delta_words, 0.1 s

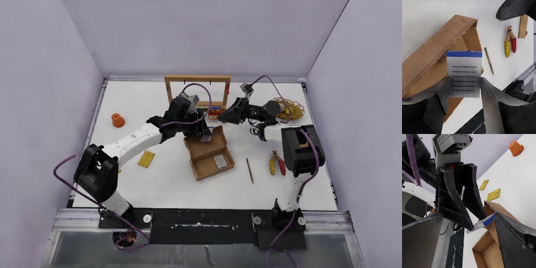R 89 748 511, -99 -9 13, 1 77 63, 70. L 21 806 465, 65 64 40, 75 -61 -25, 43. Camera 974, 1 87 50, 100 -1 0

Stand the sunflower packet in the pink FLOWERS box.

R left 6 up 7 near 5 tipaway 2 ccw 2 tipleft 1 open 1 L up 36 away 4 tipaway 6 cw 14 tipright 13 close 11
